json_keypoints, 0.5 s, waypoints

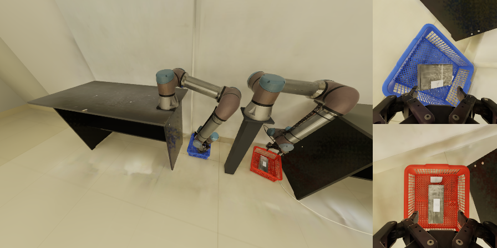R 161 -697 219, -1 1 -100, -35 -94 0, 88. L 160 -11 184, 43 23 -87, 77 41 49, 88. Camera -665 20 1112, 76 17 -62, 21 -98 0
{"right": {"points": [161.5, -698.1, 339.2, 179.7, -646.8, 219.5, 142.0, -747.6, 219.0]}, "left": {"points": [108.8, -38.8, 289.2, 201.4, 11.4, 210.4, 118.6, -33.2, 158.1]}}

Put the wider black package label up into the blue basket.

{"right": {"points": [160.5, -696.4, 338.8, 180.1, -646.0, 218.9, 141.6, -746.5, 218.6]}, "left": {"points": [104.0, -41.7, 321.4, 196.8, 8.9, 243.2, 114.4, -35.8, 190.4]}}
